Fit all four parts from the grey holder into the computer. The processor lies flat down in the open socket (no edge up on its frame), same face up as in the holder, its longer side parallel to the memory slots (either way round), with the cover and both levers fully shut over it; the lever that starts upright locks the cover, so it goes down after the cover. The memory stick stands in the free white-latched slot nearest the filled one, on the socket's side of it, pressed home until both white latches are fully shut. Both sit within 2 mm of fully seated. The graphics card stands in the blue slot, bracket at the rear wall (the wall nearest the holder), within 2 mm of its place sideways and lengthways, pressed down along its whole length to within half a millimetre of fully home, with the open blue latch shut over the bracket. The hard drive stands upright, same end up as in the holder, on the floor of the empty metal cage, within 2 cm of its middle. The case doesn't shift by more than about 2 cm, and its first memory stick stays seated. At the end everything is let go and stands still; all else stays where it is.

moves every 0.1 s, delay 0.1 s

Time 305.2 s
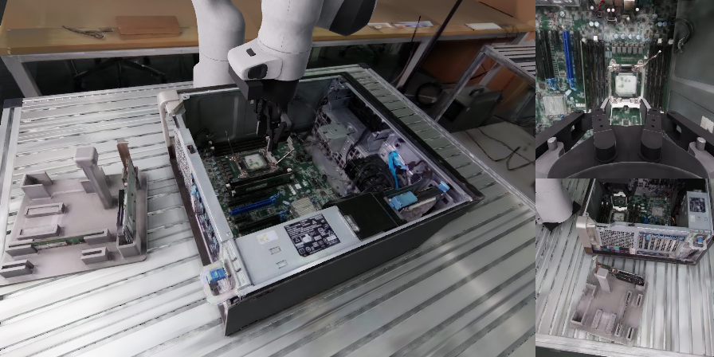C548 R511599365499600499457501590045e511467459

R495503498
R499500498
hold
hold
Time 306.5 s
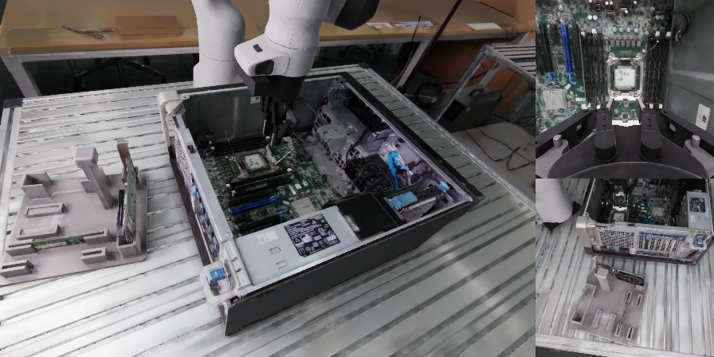C548 R515598367500600500458500591027e509468463

R523498511500500500477
R524498511500500500487e497510517
R524499512e498510516
R521501511
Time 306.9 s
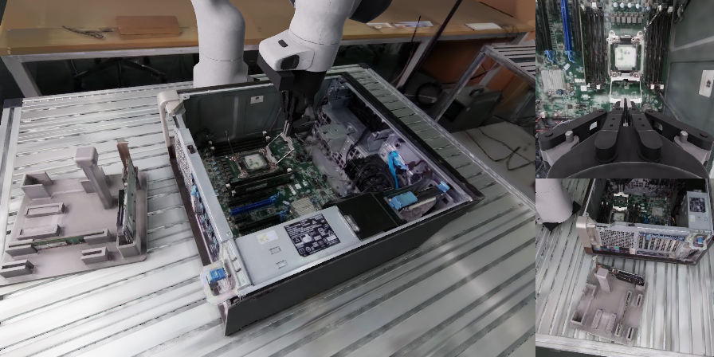C548 R524596371500600500458500591001e506471470

R513502507
R509505504
R507508503
R507509503
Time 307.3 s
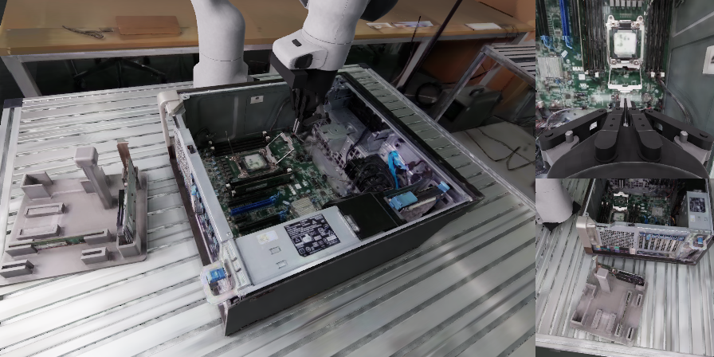C548 R529597374499600500458500591001e506473472

R504508501e508502498
R501508500e509503499
R500508500
R501508500
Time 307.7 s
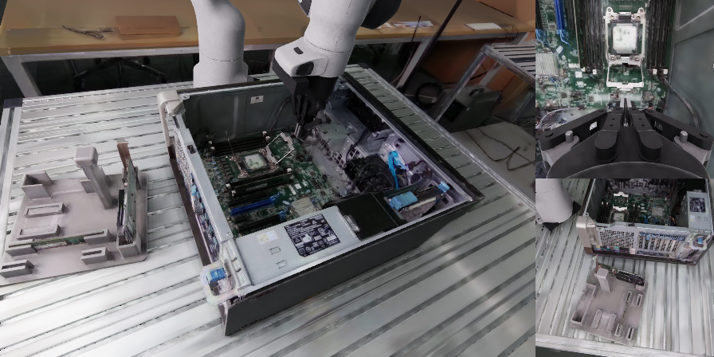C548 R530601375499600500458500591001e509472470

R502508500
R501507500
R501503500
hold
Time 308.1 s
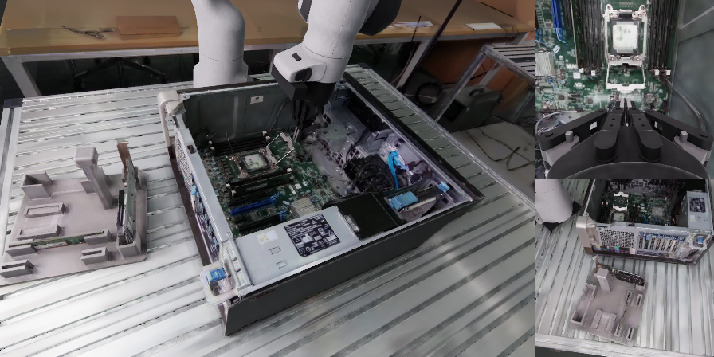C548 R530603374499600500458500591001e510471467

hold
hold
hold
hold
hold
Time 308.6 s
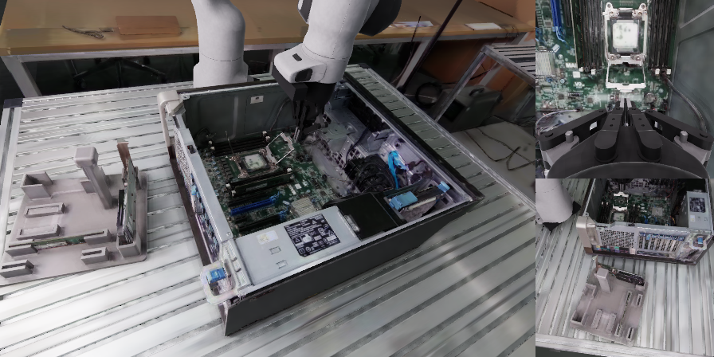C548 R531603375500600500458500591001e510471467

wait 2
R491497496
R482493492
R476490489
R477489490
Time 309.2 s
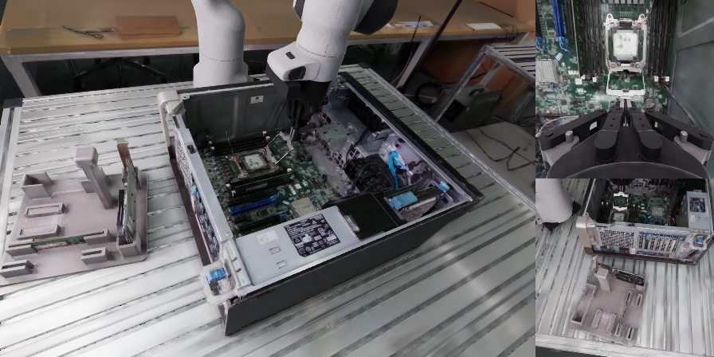C548 R526602373500600500458500591001e510471468

R477491490
R475493490
R477497490
R477499489e513500490
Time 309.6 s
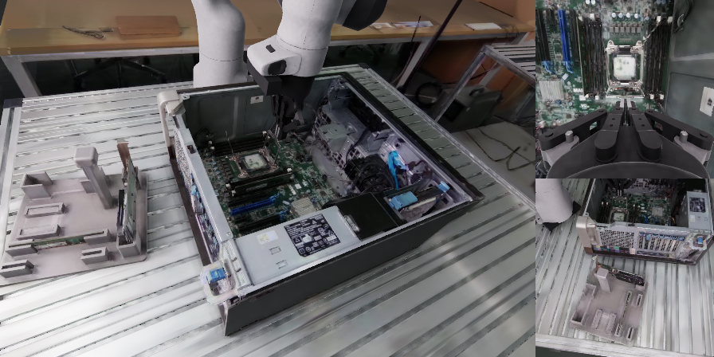C548 R517599369500600499458500591001e511472467

R477503489e515498483
R478506489
R481512490
R483516491
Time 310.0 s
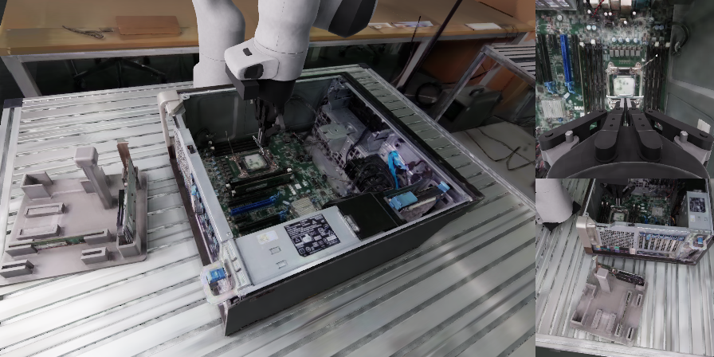C548 R508600364499600500458500591001e516470460

R487518492
R491517493
R495513495e506494470
R495511497e506498478
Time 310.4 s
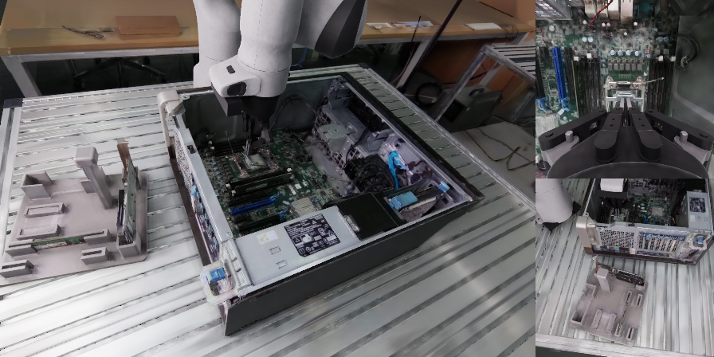C548 R503607362500600500458500591001e517464444

R496509497
R497508497
R498507497
R499504498
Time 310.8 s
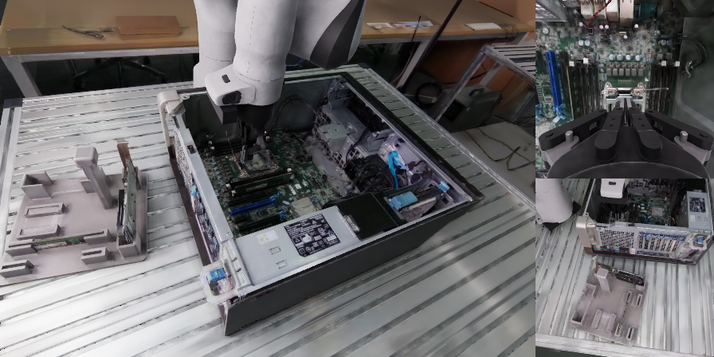C548 R501610361499600500458500591001e519463437

R499504498
R499504498e506503494
R499504498e507503494
R500503498
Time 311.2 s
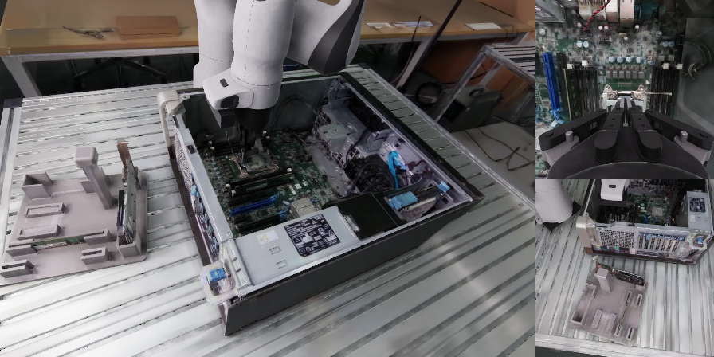C548 R500612361500600500458500591001e519463433

R501502499
R500503499
R499501499
R500500500
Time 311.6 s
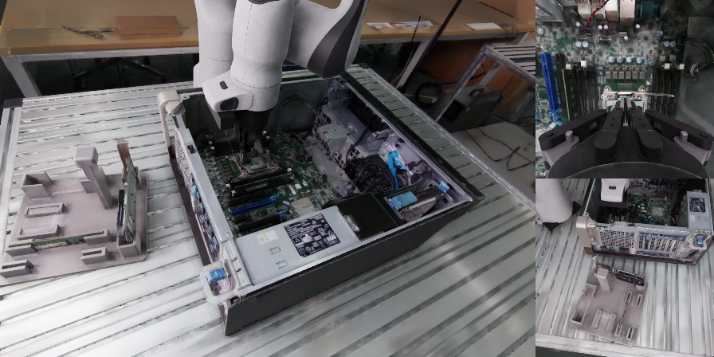C548 R500613361499600500458500591001e520464432

R500500500
R501498500
R501498500
hold
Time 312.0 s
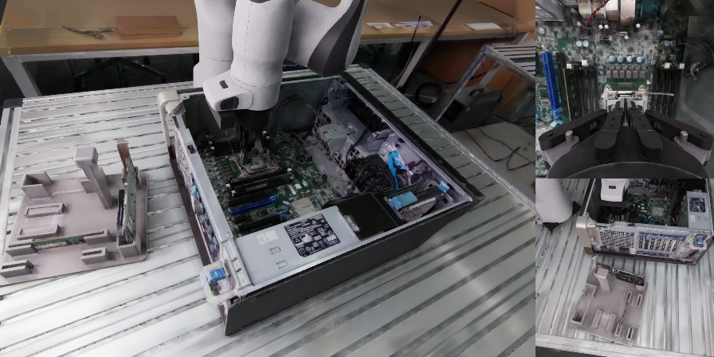C548 R501612361500600500458500591001e520463433

hold
hold
hold
R493488496503500501499
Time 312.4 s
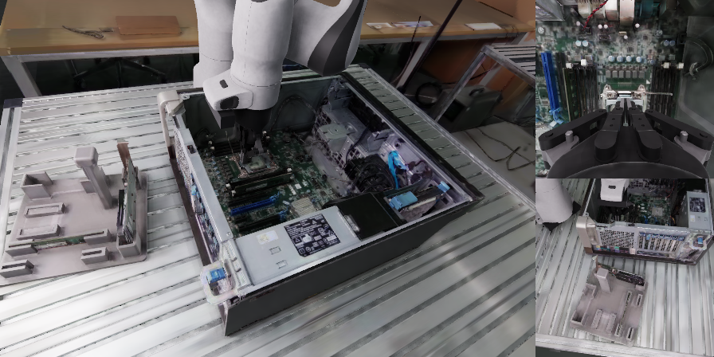C548 R500612361500600500458500591001e520464435

R486476493505500502499
R482474493510501505499
R484483496514500506499
R483488495516500507499
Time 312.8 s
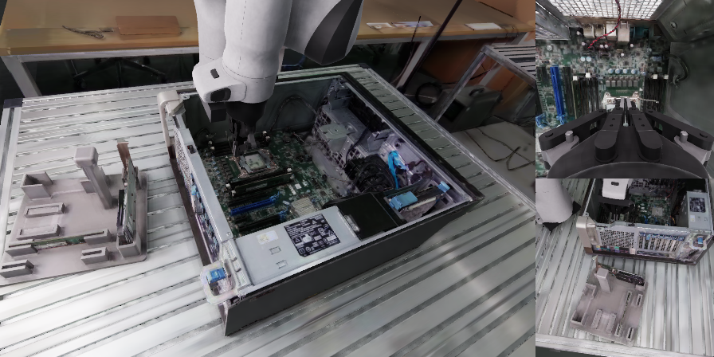C548 R494604360493599513458486590001e524467438

R482487492515501506499
R484488499513500506499
R488490504511500506499
R492495507506500503499
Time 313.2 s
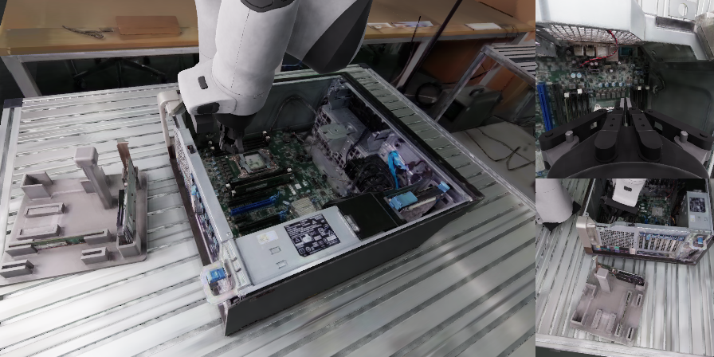C548 R488600358486595529461468586001e528469431

R495498507
R497500507e504504508
R498500507e505505510
R499500507
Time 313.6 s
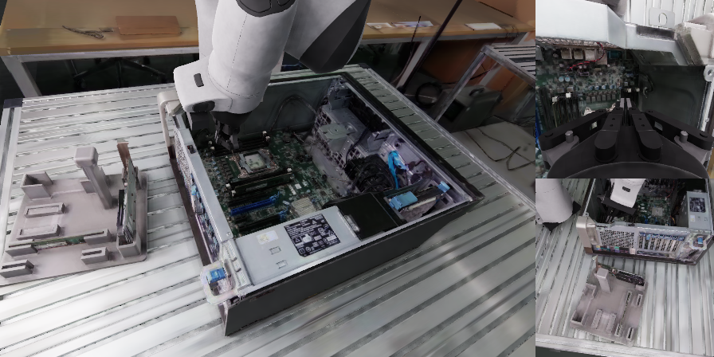C548 R486599361484593533462464585001e529470432

R499500507
R499500505
hold
hold
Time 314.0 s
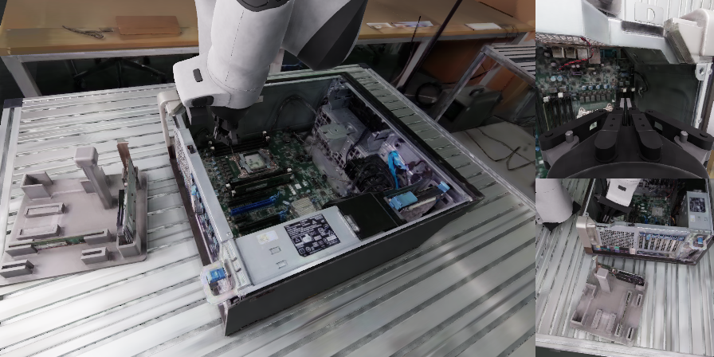C548 R485599364484593533462464585001e530471435

hold
hold
hold
hold
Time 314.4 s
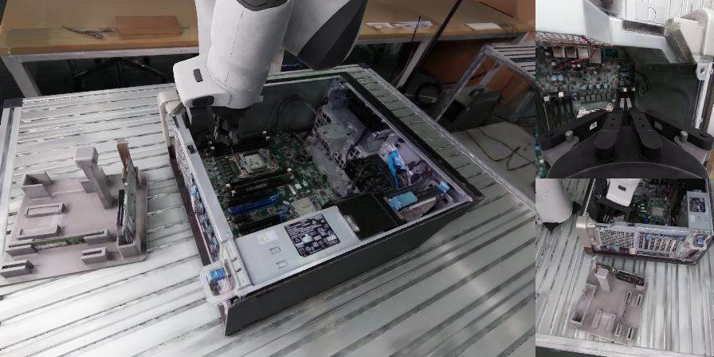C548 R485599363484593533461464585001e530471435

R508499503
R516497507
R522498510499500500499
R521500511
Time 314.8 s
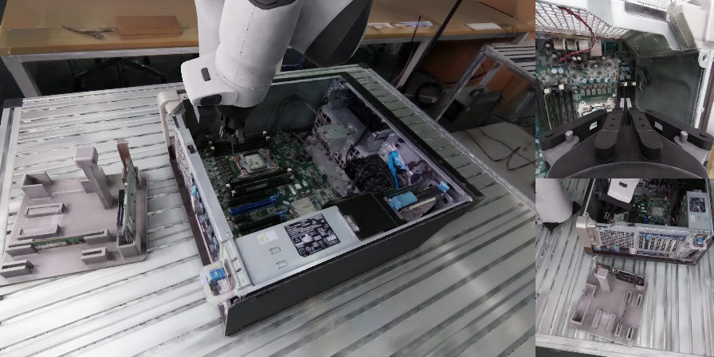C548 R491598365484593532461464585001e530472439

R518504511498500499499
R518505511
R518508510498500499499
R518510510498500500499
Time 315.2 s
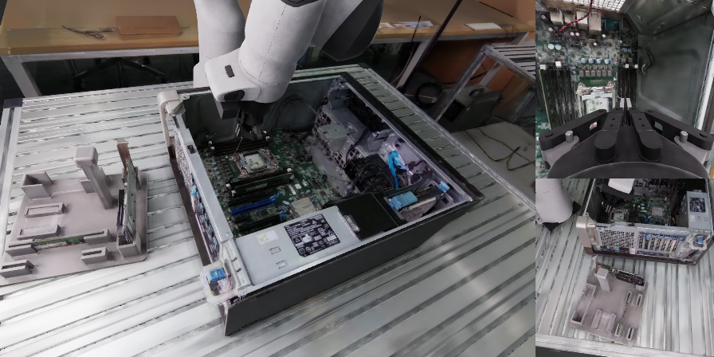C548 R497599369486594530460467585001e529473446

R516513509498501499499
R515514509
R514516507498501499499e501501501
R511515506e503503500
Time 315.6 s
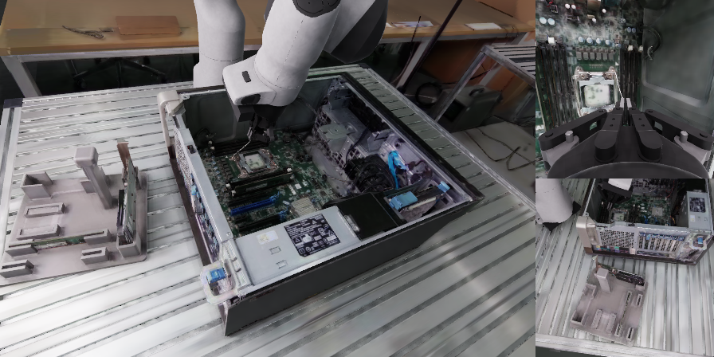C548 R504604372487595528460469586001e528473450

R507512505
R504510503
R504509501
R504509502
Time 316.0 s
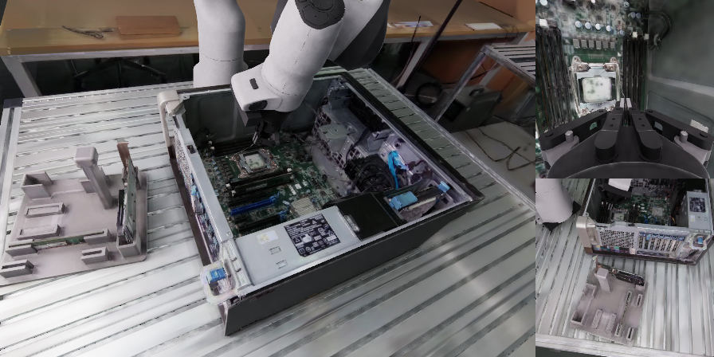C548 R507609374487595527460470587001e529474450

R504508502
R503507502e504503499
R502507501e505504498
R500505499
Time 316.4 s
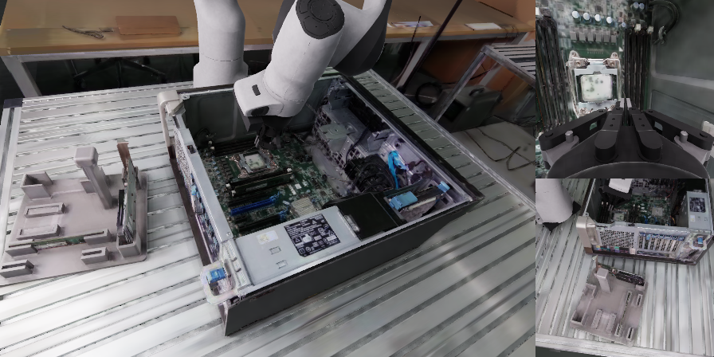C548 R508612375487596527461470587001e530474448

R500503499
R500502499
R500503500
R500503500
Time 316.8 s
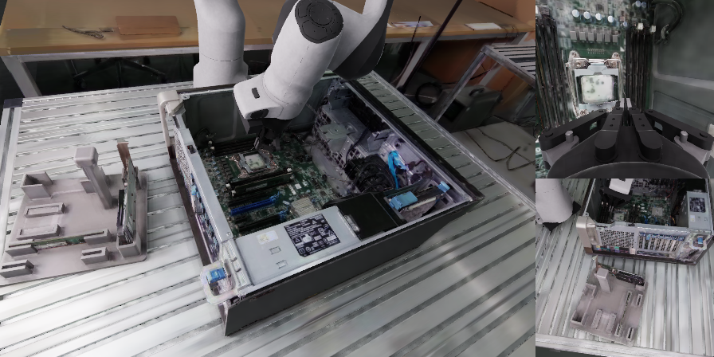C548 R508613375487595527461470587001e531475447

Re502502502
Re502502502
hold
hold
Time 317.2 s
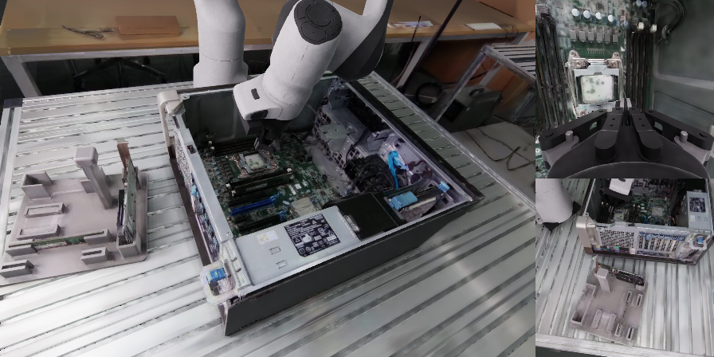C548 R508613375487595527460470587001e531476448

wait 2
R504487492492500496499
R508473483484500493499
R509463481480499491499
R505465487482499492499
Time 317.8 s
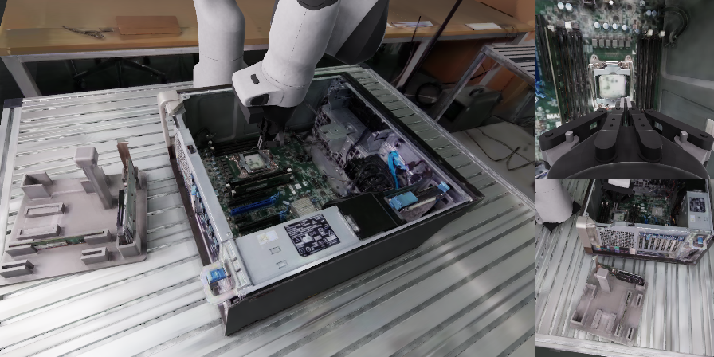C548 R510606369494599513459486590001e527475456

R489463483489501495499
R475460482497502498499
R465457481502503500499
R464455478
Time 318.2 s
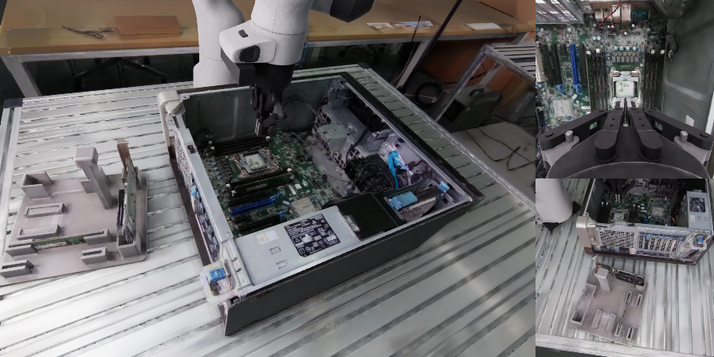C548 R505590362499600499460501592001e520481472

R465458481501502500499
R465461482
R468471483501502500499
R470480483
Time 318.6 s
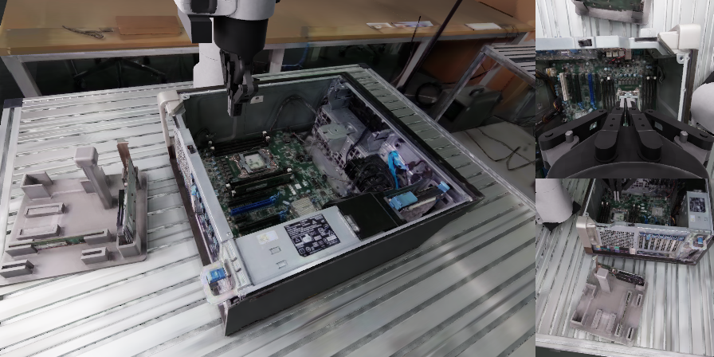C548 R491574353500600498462501593001e527481465

R480491488
R479496486501501500514
R475499483
R468501478
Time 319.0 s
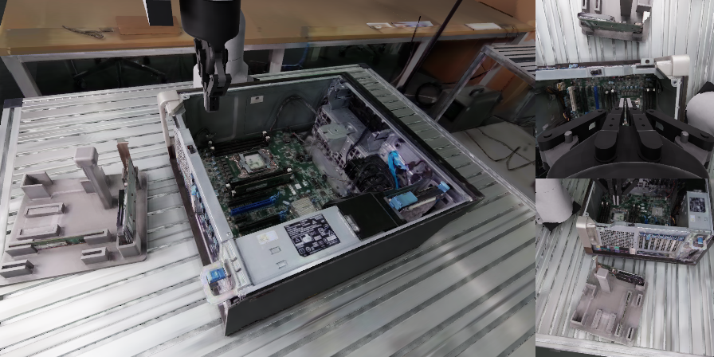C548 R482569347500600499464501593008e528476454

R468501477501501500494
R470501478501502501493
R472502479
R471502478501501500505
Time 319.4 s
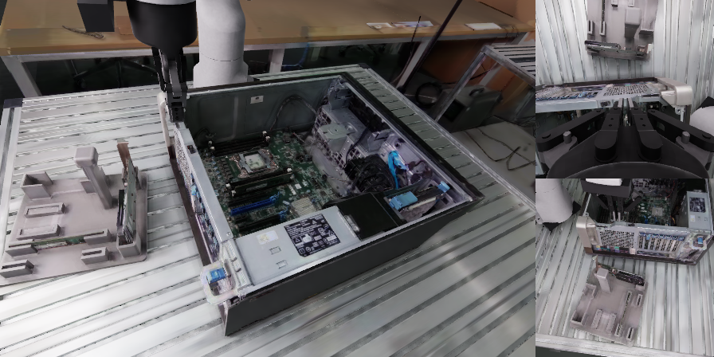C548 R470569338499600499466501594008e525468438

R469502478
R469502478501501500500
R470502479
R472502478501502500505
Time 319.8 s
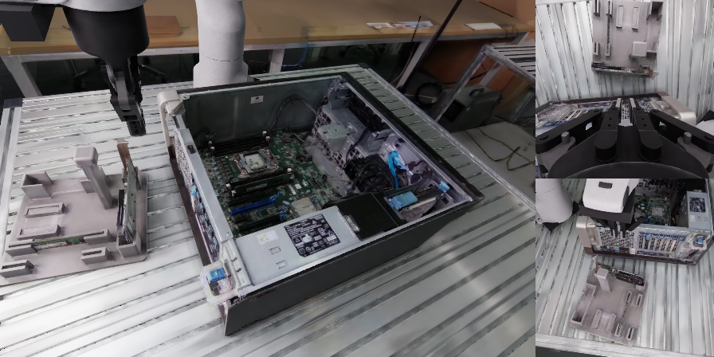C548 R456570329499600499467500594011e514461422

R471501478500502500505
R470502478500501500506e458487476
R470502478501501500500e454489479
R471503478501502500500
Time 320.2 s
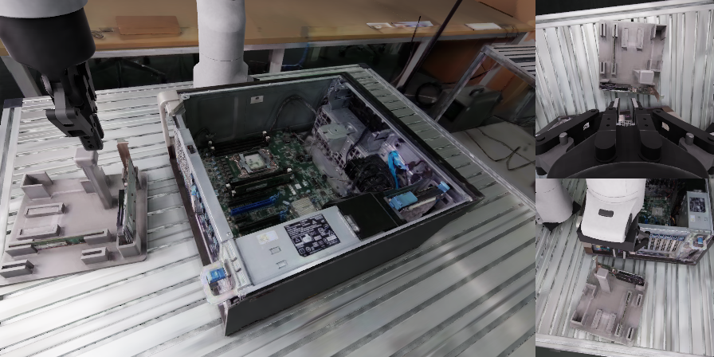C548 R446570321500600499468501595018e503457413

R470502478
R475507481500501500505
R478512482500502500505
R480519485
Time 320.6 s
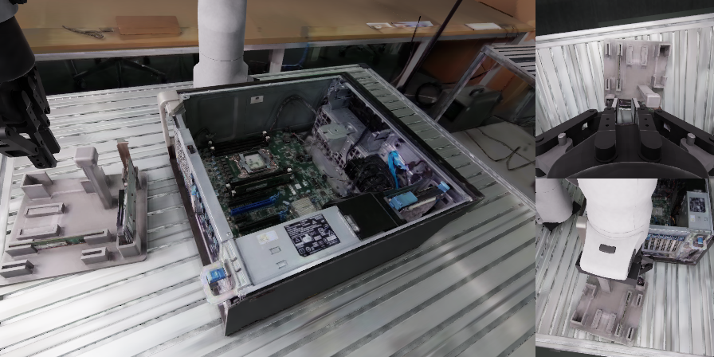C548 R434572312500600499471501596024e480455407

R482522487
R487528489500501500500
R489531490500502500500
R491531493
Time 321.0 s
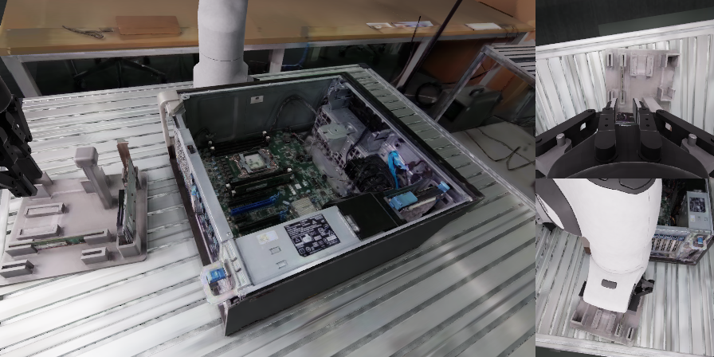C548 R429581308500600500472501596024e457458406

R494526493e476513488
R494521495500501501500e484510489
R497512496
R498511498
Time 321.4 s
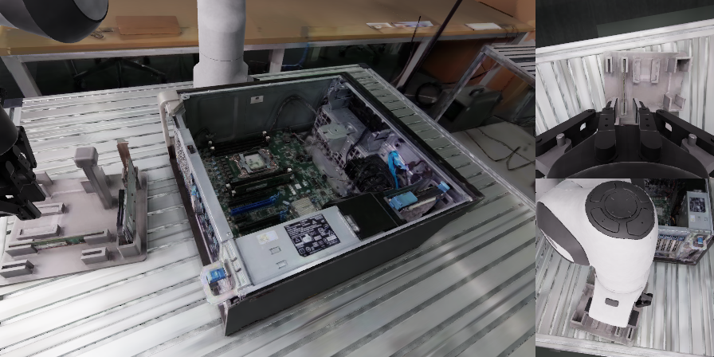C548 R426591306500600500473500596024e446463403

R498511498
R499513498
R499511498
R498508499
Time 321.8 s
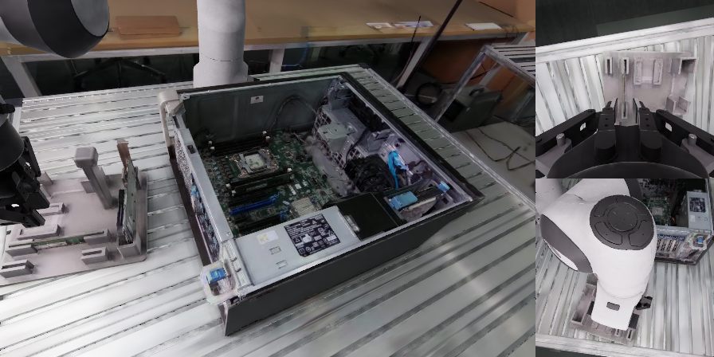C548 R426595306500600500473500596024e443465401

R499509499
R500510498
R499510498
R499506498
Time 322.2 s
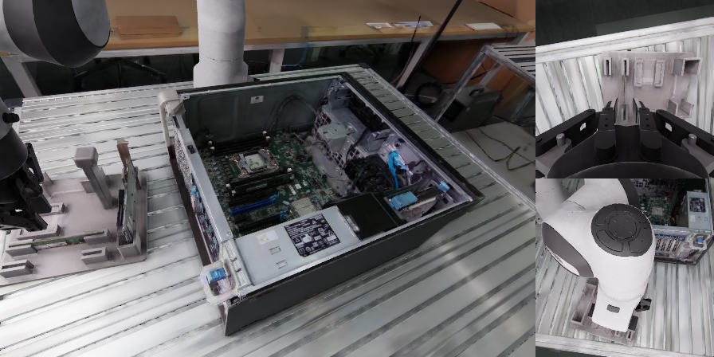C548 R426598306500600500473500596024e441466400

R499503499
hold
hold
hold
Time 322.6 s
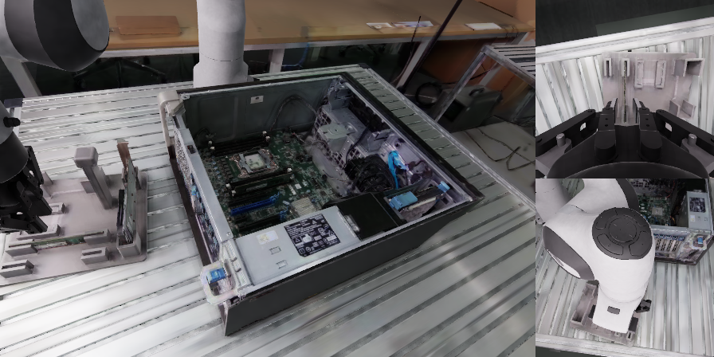C548 R426599306500600500474500596024e440467399

hold
hold
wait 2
R500512500
R500521501
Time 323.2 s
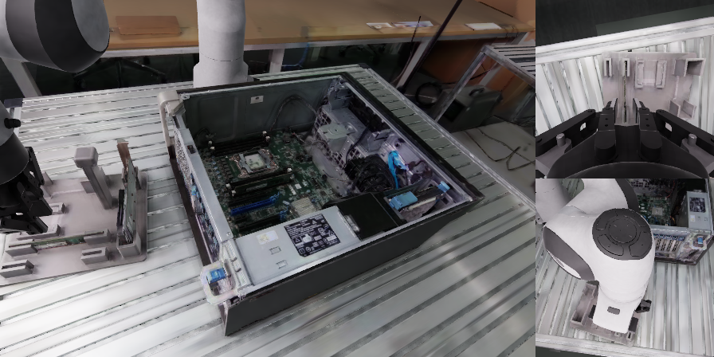C548 R425600306499600500474500596024e439468399

R501522501
R499516500
R498510499
R501512499
